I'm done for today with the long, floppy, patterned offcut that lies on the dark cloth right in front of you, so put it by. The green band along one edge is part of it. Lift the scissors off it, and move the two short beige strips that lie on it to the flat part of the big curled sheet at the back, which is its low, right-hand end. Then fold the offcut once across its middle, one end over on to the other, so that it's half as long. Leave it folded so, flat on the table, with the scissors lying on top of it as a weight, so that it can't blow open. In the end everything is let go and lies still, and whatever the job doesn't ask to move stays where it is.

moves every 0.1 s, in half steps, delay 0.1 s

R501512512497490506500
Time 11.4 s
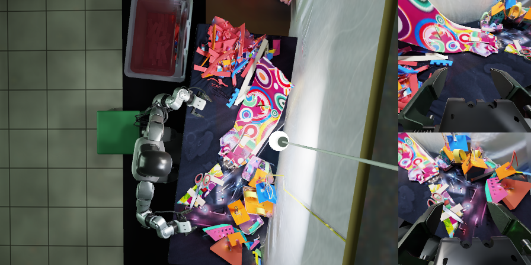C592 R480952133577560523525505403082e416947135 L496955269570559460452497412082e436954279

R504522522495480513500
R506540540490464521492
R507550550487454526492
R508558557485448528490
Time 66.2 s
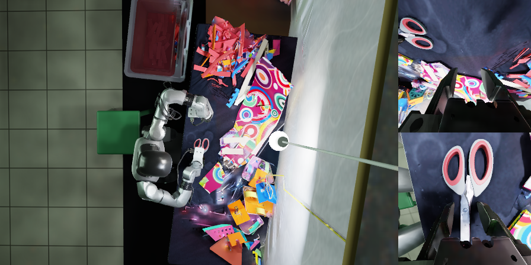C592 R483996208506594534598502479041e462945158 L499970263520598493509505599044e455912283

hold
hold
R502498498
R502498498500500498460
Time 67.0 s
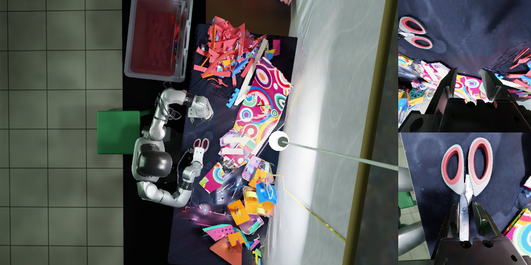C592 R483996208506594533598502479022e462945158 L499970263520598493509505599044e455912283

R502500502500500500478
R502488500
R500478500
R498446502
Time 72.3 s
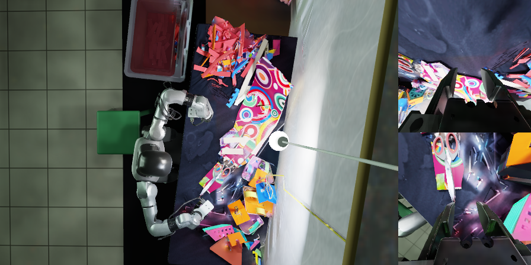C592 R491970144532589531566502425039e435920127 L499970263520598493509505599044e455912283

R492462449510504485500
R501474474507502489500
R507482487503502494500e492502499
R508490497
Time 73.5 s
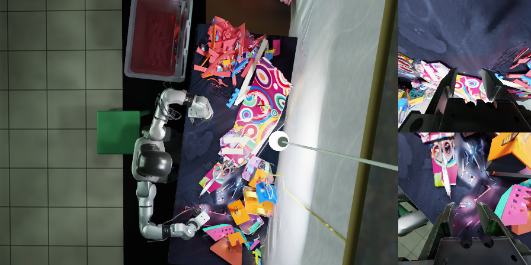C592 R490965138539585535565502424039e429917126 L499970263520598493509505599044e455912283

hold
hold
hold
hold
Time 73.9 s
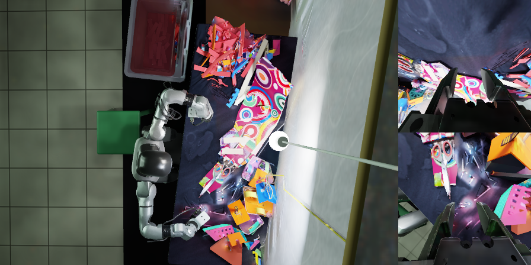C592 R490965137539585535565502424039e429917126 L499970263520598493509505599044e455912283

hold
hold
hold
hold
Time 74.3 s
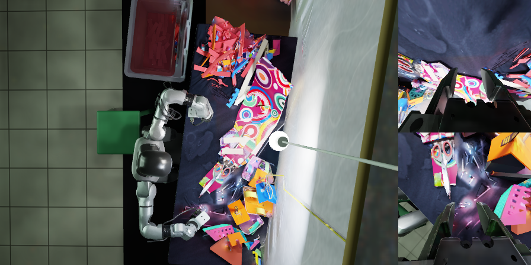C592 R490965137539585535565502424039e429917126 L499970263520598493509505599044e455912283

hold
hold
hold
hold
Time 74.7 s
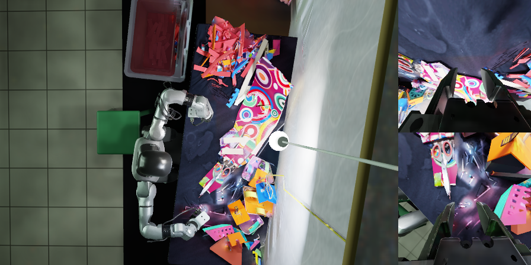C592 R490965137539585535565502424039e429917126 L499970263520598493509505599044e455912283

done
